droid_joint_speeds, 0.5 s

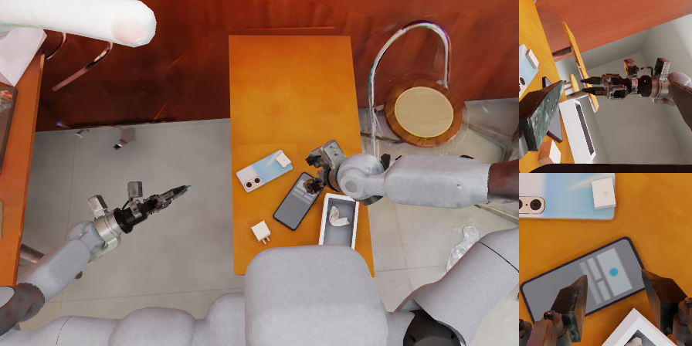R joints -123 -45 75 122 129 -25 33, 430 -92 103, 33 24 -91, 57 -82 -1, 48. L joints 15 -12 64 -87 -120 13 72, 398 241 165, 41 -90 14, -35 -1 94, 86. Camera -11 52 1273, 37 0 -93, -3 -100 -1

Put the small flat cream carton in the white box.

[-0.23, -0.53, 0.05, -0.63, 0.05, 0.05, -0.25, 0.39, 0.00, 0.00, 0.00, 0.00, 0.00, 0.00, 0.00, 0.01]
